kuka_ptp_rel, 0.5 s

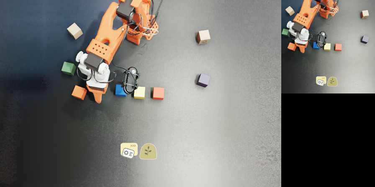R joints 23 7 -6 86 20, 203 -86 65, 5 -2 -100, -99 11 -6, 46. Camera 353 28 705, -22 -2 -98, -8 100 0

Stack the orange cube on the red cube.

PTP_REL {A1 12.73, A2 16.59, A3 -23.29, A4 4.95, A5 5.07}
GRIP(47.7)
